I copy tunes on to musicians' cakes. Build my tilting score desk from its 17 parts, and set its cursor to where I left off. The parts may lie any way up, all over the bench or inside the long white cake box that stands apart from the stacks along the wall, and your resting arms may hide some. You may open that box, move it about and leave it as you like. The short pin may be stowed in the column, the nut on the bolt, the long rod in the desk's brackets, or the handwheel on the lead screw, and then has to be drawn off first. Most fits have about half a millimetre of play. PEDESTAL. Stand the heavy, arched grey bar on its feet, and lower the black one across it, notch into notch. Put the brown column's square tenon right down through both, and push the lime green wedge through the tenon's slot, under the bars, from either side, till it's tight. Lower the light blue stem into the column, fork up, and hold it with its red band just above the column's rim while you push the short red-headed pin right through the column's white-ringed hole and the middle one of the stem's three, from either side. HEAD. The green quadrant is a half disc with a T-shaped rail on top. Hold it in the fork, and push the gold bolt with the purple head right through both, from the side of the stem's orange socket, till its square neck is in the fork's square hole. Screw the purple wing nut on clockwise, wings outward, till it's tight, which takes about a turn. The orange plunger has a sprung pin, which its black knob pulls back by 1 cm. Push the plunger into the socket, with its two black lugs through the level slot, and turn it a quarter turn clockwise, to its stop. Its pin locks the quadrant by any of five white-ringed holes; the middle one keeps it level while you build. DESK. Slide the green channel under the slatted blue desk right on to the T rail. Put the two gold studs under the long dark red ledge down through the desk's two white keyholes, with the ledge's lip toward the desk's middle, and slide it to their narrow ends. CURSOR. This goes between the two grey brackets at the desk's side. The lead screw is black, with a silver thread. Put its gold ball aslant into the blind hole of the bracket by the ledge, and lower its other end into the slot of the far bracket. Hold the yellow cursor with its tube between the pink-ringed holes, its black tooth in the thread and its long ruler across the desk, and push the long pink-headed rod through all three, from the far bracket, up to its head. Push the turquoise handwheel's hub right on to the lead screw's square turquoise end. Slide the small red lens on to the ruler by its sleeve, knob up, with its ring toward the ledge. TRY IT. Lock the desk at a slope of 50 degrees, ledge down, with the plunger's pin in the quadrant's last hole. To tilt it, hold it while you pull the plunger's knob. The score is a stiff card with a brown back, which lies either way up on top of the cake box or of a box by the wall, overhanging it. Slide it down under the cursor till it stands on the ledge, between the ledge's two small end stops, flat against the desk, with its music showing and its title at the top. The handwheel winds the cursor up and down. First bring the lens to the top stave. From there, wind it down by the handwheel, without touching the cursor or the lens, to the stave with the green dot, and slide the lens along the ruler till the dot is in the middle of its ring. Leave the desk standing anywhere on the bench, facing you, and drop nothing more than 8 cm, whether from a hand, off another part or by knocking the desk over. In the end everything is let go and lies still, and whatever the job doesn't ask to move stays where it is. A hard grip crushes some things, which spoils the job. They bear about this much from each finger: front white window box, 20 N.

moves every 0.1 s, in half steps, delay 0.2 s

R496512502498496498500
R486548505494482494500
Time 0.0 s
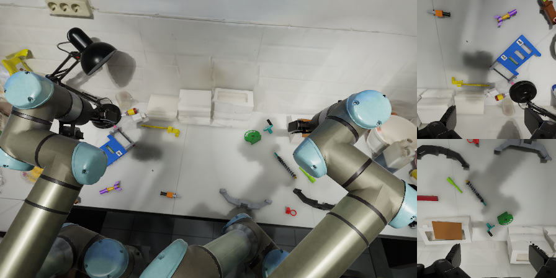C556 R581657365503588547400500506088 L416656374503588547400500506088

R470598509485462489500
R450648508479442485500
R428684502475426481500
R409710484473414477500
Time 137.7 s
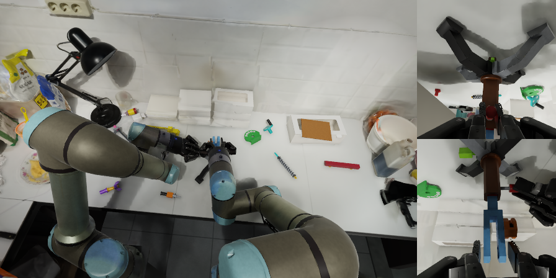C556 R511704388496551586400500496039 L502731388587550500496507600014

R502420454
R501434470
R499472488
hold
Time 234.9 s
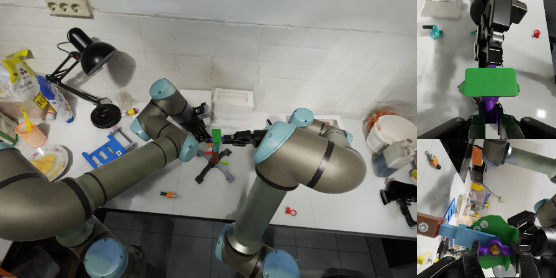C556 R518704389400499496502402478042 L504705388548588499504497400015

R498500498462498498490
R500500498464500498490
R500500500464500498490
R500500500464500500490
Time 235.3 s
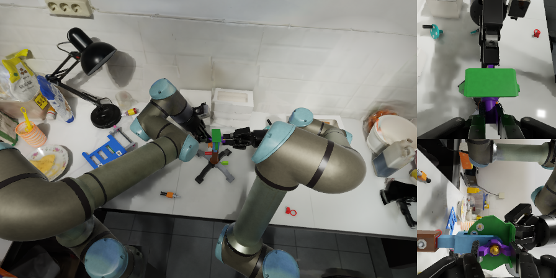C556 R518704389400499496501400502042 L504705388548588499504497400015

R500500500464500500490
R500500498464500500490
R500500498464498498490
R500500498462498498490
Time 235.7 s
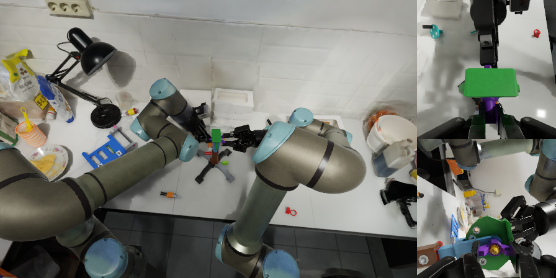C556 R518704389400499496500403524042 L504705388548588499504497400015

R500500500464498498490
R500500500464500500490
R500500500464500500490
R500500500500500500490
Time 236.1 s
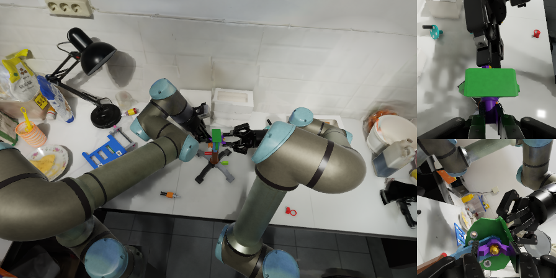C556 R518704389400499495499411546042 L505705388548587499504497400015

R500500500500500500490
hold
R500500500490500500490
hold
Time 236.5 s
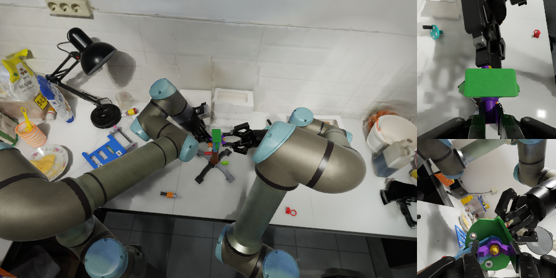C556 R518704389400499496499414550042 L505705388548587499504497400015

hold
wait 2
R500500500500500500514
R500500500500500500511
R500500500500500500511
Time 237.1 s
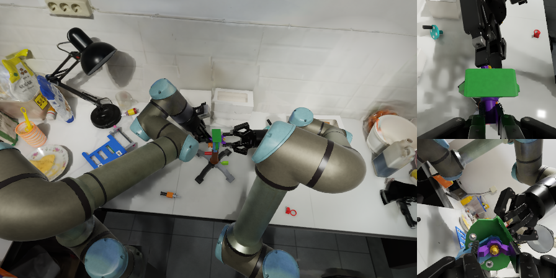C556 R518704389400499496499414551042 L505705388548587499504497400015

R500500500500500500507
hold
hold
hold
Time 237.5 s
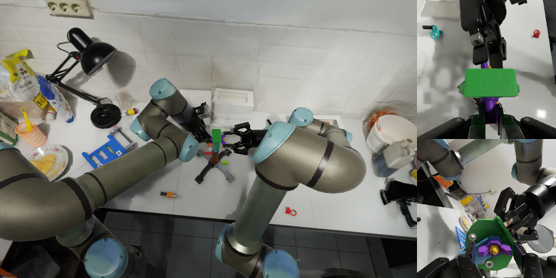C556 R518704389400499496499414550053 L505705388548587499504497400015

R502500500
R508500500
R516500501
R524500501
R526502501
R524502501
R520502501
R534476502
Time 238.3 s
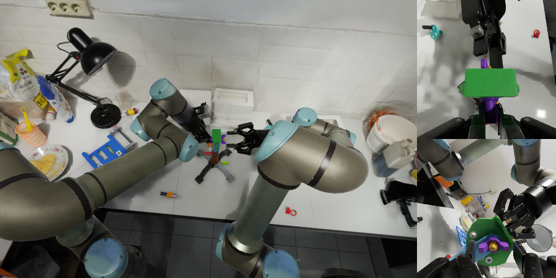C556 R522704389400499496499414550053 L505705388548587499504497400015

R548450502
R538456502
R516482501
hold
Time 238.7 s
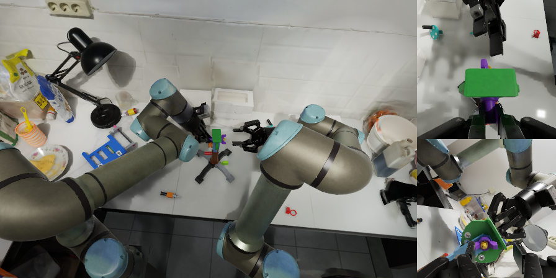C556 R529697389400499496499414550053 L505705388548587499504497400015

hold
L500500500500500500514
L500500500500500500510
L498500500500500500510
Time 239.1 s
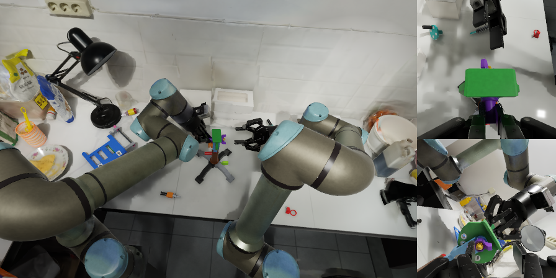C556 R529697389400499496499414550053 L505705388548587499504497400015

hold
L498498500
hold
L496492500
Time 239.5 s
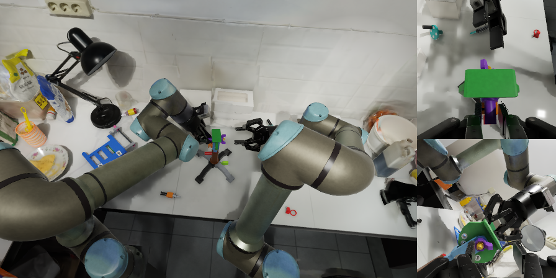C556 R529698389400499496499414551053 L504705388548587499504497400024

L492486500
L486474501
L482466501
L478430501500500500513
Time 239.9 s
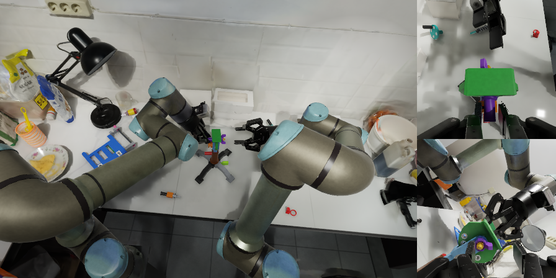C556 R529698390400499496499414551053 L503703388548588499504497400024

L474400501500500500513
L482422501500500500513
L492468500
hold
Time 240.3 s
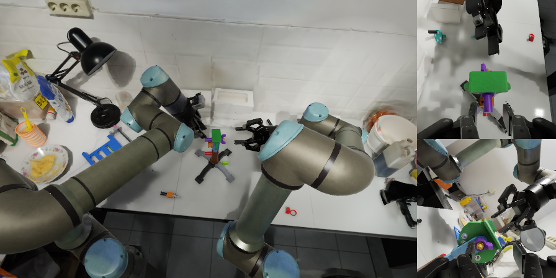C556 R529698390400499496499414551053 L499689388548588499504497400038

hold
L500502500500498500500
L496510500496494500500
L488520501490486498500
L480530499484480499500
L474540497478472499500
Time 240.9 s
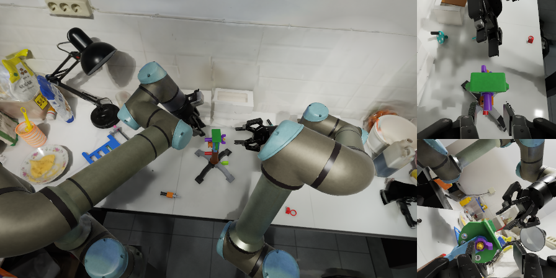C556 R529698390400499496499414551053 L498690388548587499507495400038

L470548495472466499500
L464554496466460498500
L460560492462454498500
L455566488460450498500
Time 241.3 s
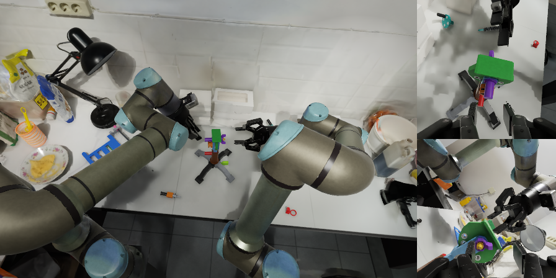C556 R529698390400499496499414551053 L493698388550586494527478406038

L451568484456446500500
L447570483452442498500
L445570479448438501500
L445572473446436499500
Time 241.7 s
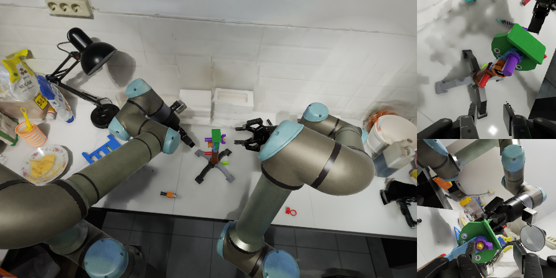C556 R529698390400499496499414551053 L484711385554584488555455430038

L444568469444436501500
L444566465442434499500
L444562461440434501500
L446560459440434499500
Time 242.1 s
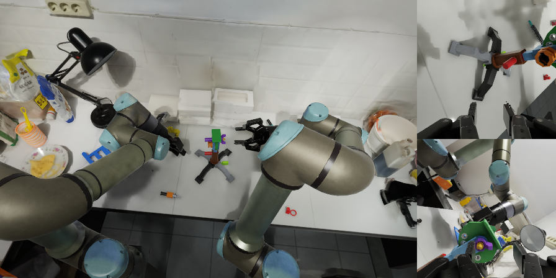C556 R529698390400499496499414551053 L474724380560578482575438477038

L450554456440436499500
L454550454440438499500
L456544452438440499500
L460540454440442499500
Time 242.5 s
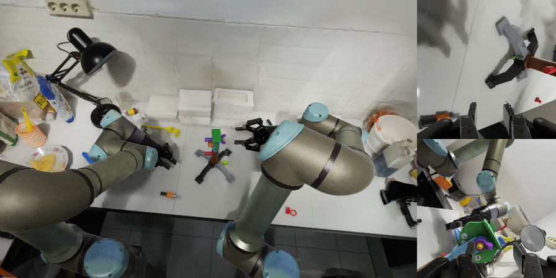C556 R529698390400499496499414551053 L465734372568570480572439533038

L464534456442444499500
L468530456444448499500
L470524457448452497500
L474520459452456496500
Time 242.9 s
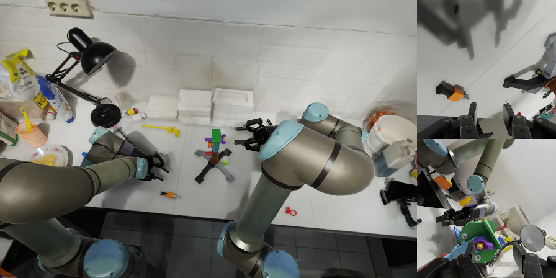C556 R529698390400499496499414551053 L458741363576562481552460576038

L478516465456462496500
L482514469460468496500
L487510475466472496500
L489508479474478497500
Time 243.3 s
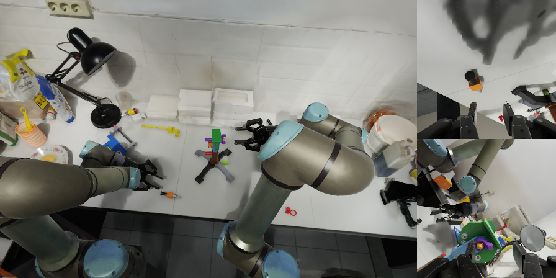C556 R529698390400499496499414551053 L453744356582555484530484594038

L493504484480484499500
L496504490488490499500
L498502496494496498500
hold
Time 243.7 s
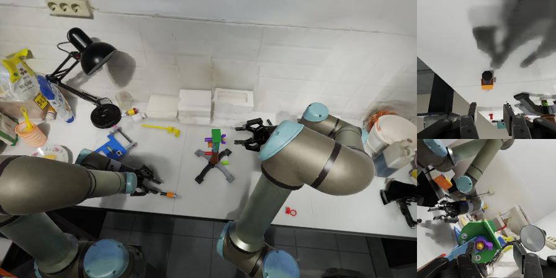C556 R529698390400499496499414551053 L452745353584552486518498598038

hold
hold
hold
L504510500
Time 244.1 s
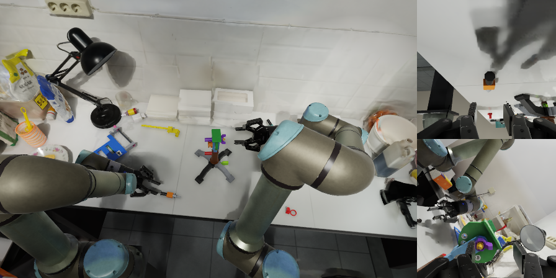C556 R529698390400499496499414551053 L452745353584552485518498598038

L510522500
L514530497498498502500
L510524498
L510524498
L510528498
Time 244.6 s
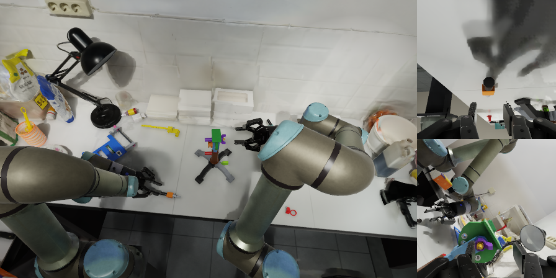C556 R529698390400499496499414551053 L454749353584552486517499599038

L514532497498500500500
L510524498
L516520497
L522516495
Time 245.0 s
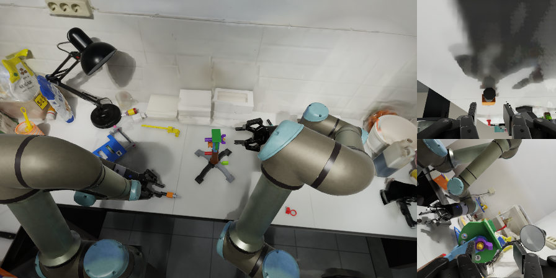C556 R529698390400499496499414551053 L455754353584552486517499599038

L524514495
L520512495
L516510495
L514510495
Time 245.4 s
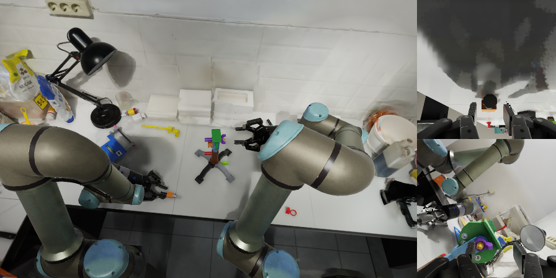C556 R529698390400499496499414551053 L459757352584552486517499599038

L512506495
L508504498
L506504498
hold
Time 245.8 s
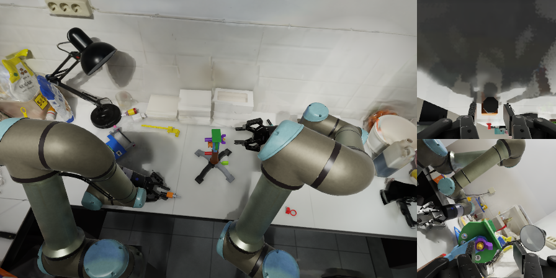C556 R529698390400499496499414551053 L461758352584552486517499599038

hold
L500500498498502500462
L500500498498502500462
L500498500500500500463
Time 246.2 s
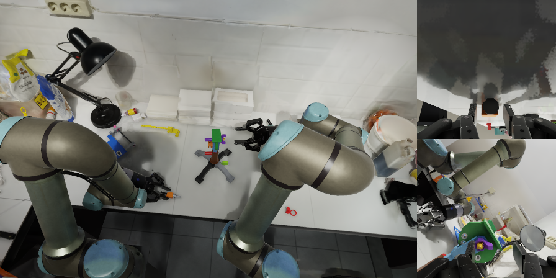C556 R529698390400499496499414551053 L461759351584552485517500599037

L500498502502500500478
L500500500500500500478
L500502500500500500478
hold
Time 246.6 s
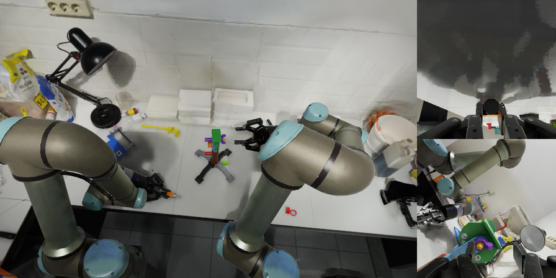C556 R529698390400499496499414551053 L461758351584552485518500598022

hold
hold
hold
L500490500
